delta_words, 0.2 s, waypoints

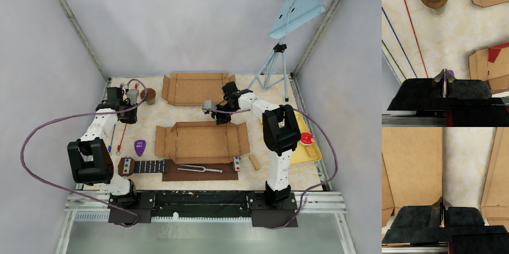R 96 903 539, -59 81 3, 0 -3 100, 3. L -310 840 526, 18 84 52, 97 -6 -24, 3. Camera 960, -4 87 50, 100 4 0

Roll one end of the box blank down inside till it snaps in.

R up 53 away 13 tipaway 10 close 3 L right 6 up 2 away 19 tipaway 10 cw 5 tipright 4 open 1
